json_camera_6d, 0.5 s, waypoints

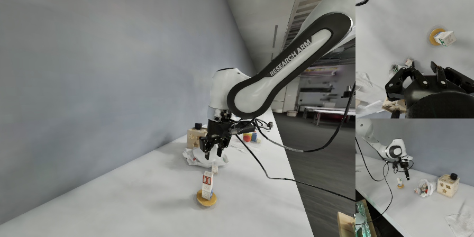R 151 159 545, -3 94 34, -94 9 -34, 57. Camera 391, 2 -98 -19
{"arm": {"position": [0.151, 0.159, 0.545], "rotation": [0.353, 0.333, -0.875, -0.935, 0.091, -0.343], "gripper": 0.057}}

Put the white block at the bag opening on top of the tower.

{"arm": {"position": [0.184, 0.210, 0.621], "rotation": [-0.214, 0.427, -0.879, -0.976, -0.062, 0.208], "gripper": 0.056}}
